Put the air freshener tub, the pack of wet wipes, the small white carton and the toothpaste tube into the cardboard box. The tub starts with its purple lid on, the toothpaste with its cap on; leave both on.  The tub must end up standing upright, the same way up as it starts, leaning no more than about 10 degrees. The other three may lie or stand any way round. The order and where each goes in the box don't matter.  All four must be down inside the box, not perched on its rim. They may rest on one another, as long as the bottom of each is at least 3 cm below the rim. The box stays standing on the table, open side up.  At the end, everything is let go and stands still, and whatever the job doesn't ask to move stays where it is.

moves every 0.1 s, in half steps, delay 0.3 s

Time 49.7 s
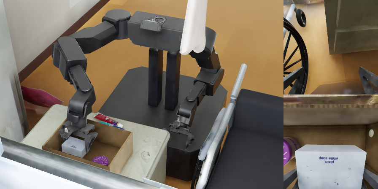C538 R437798547489596473408501540085e423735630 L536863615466564432411500545099e597827711

R499528498
R497524499
R497524499e495528498
R498528501e495530498
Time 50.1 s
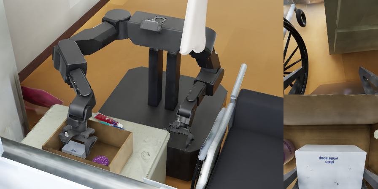C538 R437803547489596473408501540085e422738630 L536863615466564432411500545099e597827711

R503532503
R499522503
R498512501
R498510501
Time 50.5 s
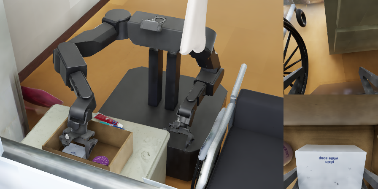C538 R437806546488595472408500540085e422740629 L536863615466564432411500545099e597827711

R498510501
R498510501
R498510501
R498508501
R498506501
hold
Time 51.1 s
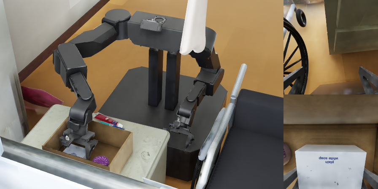C538 R437807547489596473408500540085e422741629 L536863615466564432411500545099e597827711

hold
hold
R498500501500500500515
R498500501500500500515
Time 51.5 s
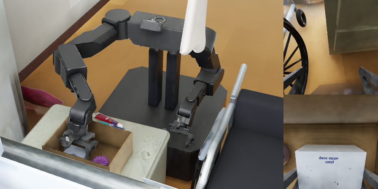C538 R437808547489596473408500540085e422742629 L536863615466564432411500545099e597827711

R498500501500500500510
hold
hold
hold
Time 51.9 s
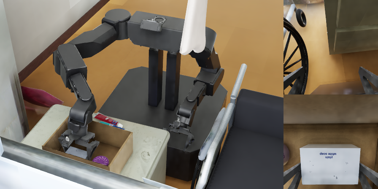C538 R437808547489596473408500540098e422742629 L536863615466564432411500545099e597827711

hold
R498472501
R498444501
R499400496
R502364493
R505366502494496502500
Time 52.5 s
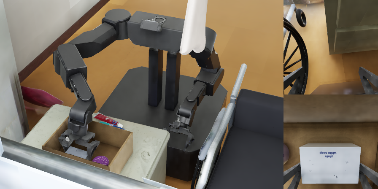C538 R437806547489596475408501540098e422739630 L536863615466564432411500545099e597827711

R510384515497492503500
R523432536501476502495
R524466551498464501495
R524492568500460500490
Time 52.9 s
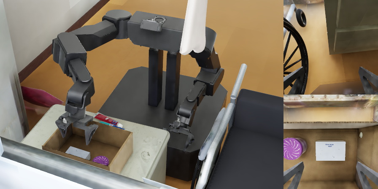C538 R438782547489596473408500539098e421728633 L536863615466564432411500545099e597827711

R532498573500458500490
R544490571498454501490
R546486570496454501490
R540486570496458501490
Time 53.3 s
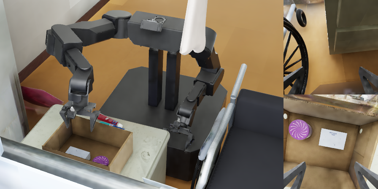C538 R442780557495595471401500515085e414724640 L536863615466564431410500545099e597827712

R534488572496458501490
R534488571496458501490
R534490571496458501490
R533496569496458501491
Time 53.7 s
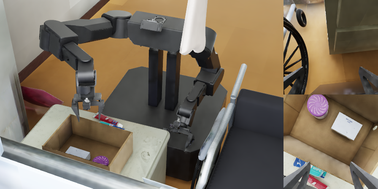C538 R449779568503595470401500489071e407723647 L536863615466564431410500545099e597827712

R533502569496458501495
R530512566496458501500
R529520564498460501500
R526534561500460500500
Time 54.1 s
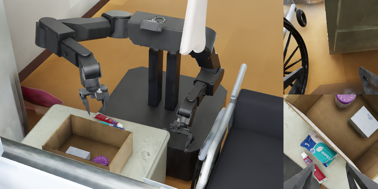C538 R456780581513595470410499457056e400724655 L536863615466564431410500545099e597827712

R523544555500464500500
R515536544503478501500
R511530539503480501500
R511526534503478501500
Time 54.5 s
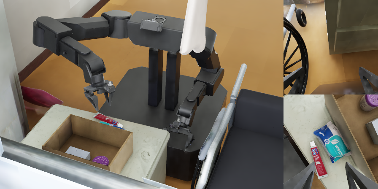C538 R461783589520594471423496436056e397726659 L536863615466564431410500545099e597827712

R507532536504484500500
R505526530503486501500
R507522529503488501500
R503514520502494499500
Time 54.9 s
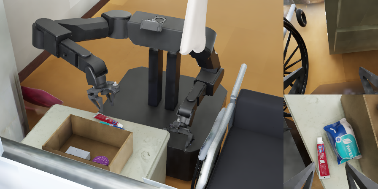C538 R463788594523594474433496426056e396728660 L536863615466564431410500545099e597827712

R504516522502492499500e492516507
R502516523502490499500
R506516526502490499500
R505510524500490500500
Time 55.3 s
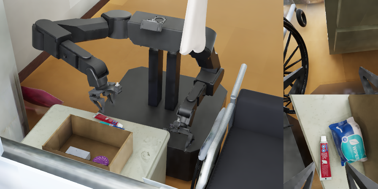C538 R464790596524594475438495422056e395730660 L536863615466564431410500545099e597827712

R506508521502492499500
R502508516
R501506513
R501504513
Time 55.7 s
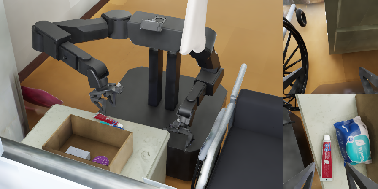C538 R465793599526594477443495418056e395732660 L536863615466564431410500545099e597827712

R501504513
R500504511
R500504506
hold
hold
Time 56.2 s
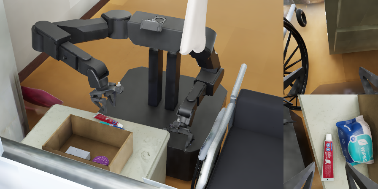C538 R465793600526594478444496417056e394732660 L536863615466564431410500545099e597827712

hold
R503522501
R504542500500502500500
R505556502
R507554502
R506548500
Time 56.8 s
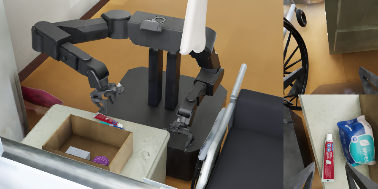C538 R465795600526594477444495418056e394733660 L536863615466564431410500545099e597827712

R504548500
R504544499
R505542496
R503526492501502502495e504524488
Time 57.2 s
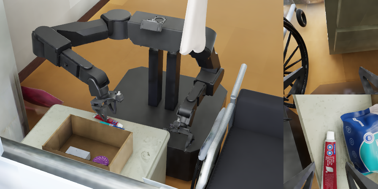C538 R465805600526594477443496418056e394739659 L536863615466564431410500545099e597827712

R506510493501500502495e505516490
R507504491500500500492
R505504492500500500492
R505504490500500500492
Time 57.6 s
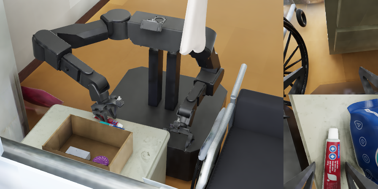C538 R465811601526594478443497418053e394742658 L536863615466564431410500545099e597827712

R505504490501500502492
R503504490499500503492
R501504491498502501492
R498502494500502500492
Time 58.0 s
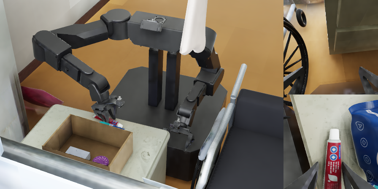C538 R466811601526594478444497418039e394743658 L536863615466564432410500545099e597827711

R499502496500500500492
R499498498500500500492
R497498499500502500492
R499498498500500500492
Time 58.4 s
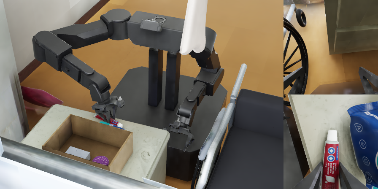C538 R466811601526594478443496418028e394743657 L536863615466564432411500545099e597827711

R499498498500500500495
R499498498500500500495
R499476498500500500506
R499452498
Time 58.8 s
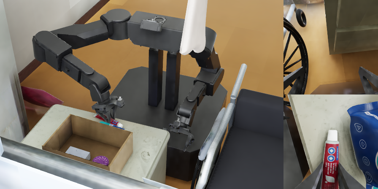C538 R466811601526594477443496418025e394743657 L536863615466564432411500545099e597827711

R500416494
R499382487494500500500
R499372481491498499500
R497378482493498498500e500454517
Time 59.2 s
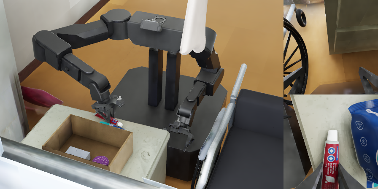C538 R465809602525595481442499418025e394741658 L536863615466564432411500545099e597827711

R491392476494502500500e503460514
R489402466493504498500
R490436474494502500500
R495466482493502498500
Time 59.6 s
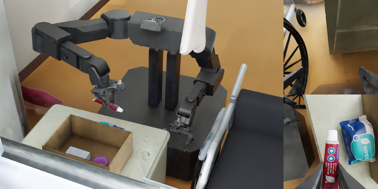C538 R466788601525595481444498417025e394733660 L536863615466564432411500545099e597827711

R502486495
R502486495
R503486497
R503486497
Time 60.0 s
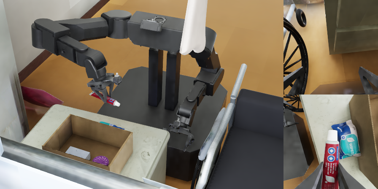C538 R464780598525594478442497418025e394729662 L536863615466564432411500545099e597827711

R503486497
R503488497
R501494497
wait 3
R499498475502496499500
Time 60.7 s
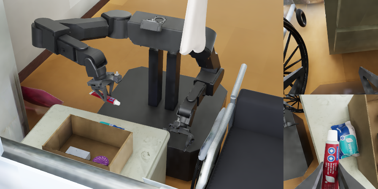C538 R464778597525594478442496418025e395728661 L536863615466564432411500545099e597827711

R495498448502494499500
R489498423500496500500
R486504420502496499500
R483506418502498499500e537496451
R486514447e525492471
R481516452504502500500
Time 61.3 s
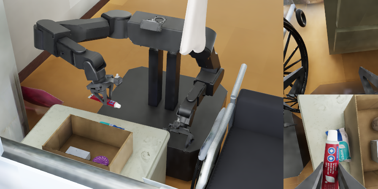C538 R464776588527594479449496414025e398727656 L535863615466564432411500545099e597827711

R484504442503494501500
R485502418502496499500
R487508445
R483518446504502499500
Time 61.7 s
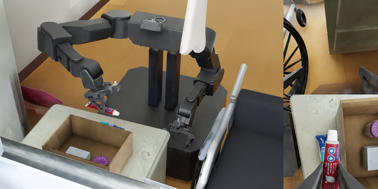C538 R462777577528594481453497412025e404727649 L536863615466564432411500545099e597827711

R484528442504496499500e548508453
R489532423504498499500e571512438
R483554440
R481572456504506499500
